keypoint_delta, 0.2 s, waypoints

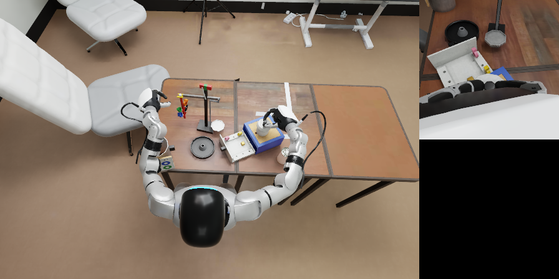R 258 899 595, -75 65 14, 15 -4 99, 14, tips -19 122 166, -20 146 170, -20 111 95, -39 113 88, -57 125 83. L -192 839 675, 62 64 45, -55 -5 83, 23, tips 5 117 169, 5 152 171, 13 112 98, 34 115 95, 53 125 92. Camera 1067, 0 87 49, 100 0 0

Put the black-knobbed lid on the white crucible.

R502506499503501514499502487t500500500i500500500l500500500 L500500500498500504503501496t500501500i500499500
